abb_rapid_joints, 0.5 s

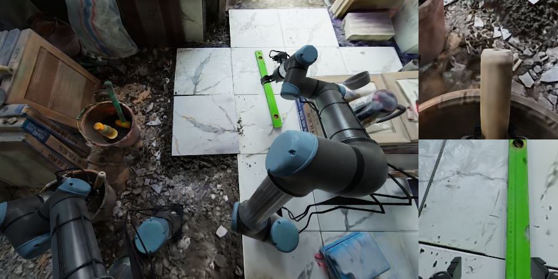R joints 72 -60 87 -133 280 -207, 756 -315 133, 32 8 -94, 18 -98 -2, 79. L joints 144 -101 131 -118 -111 -86, 180 567 136, 27 -23 -94, -65 -76 0, 28. Camera 190 24 884, 28 1 -96, 0 -100 -1
T_ROB_R: MoveAbsJ [71.8,-59.9,86.5,-133.4,280.3,-206.8], vmax, fine, tool0;
T_ROB_R: g_MoveTo 79.2;
T_ROB_L: MoveAbsJ [143.6,-101.2,130.5,-118.0,-110.6,-85.7], vmax, fine, tool0;
T_ROB_L: g_MoveTo 28.5;

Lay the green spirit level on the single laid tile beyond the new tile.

T_ROB_R: MoveAbsJ [69.3,-57.7,84.5,-134.5,279.4,-206.0], vmax, fine, tool0;
T_ROB_R: g_MoveTo 79.5;
T_ROB_L: g_MoveTo 0.3;
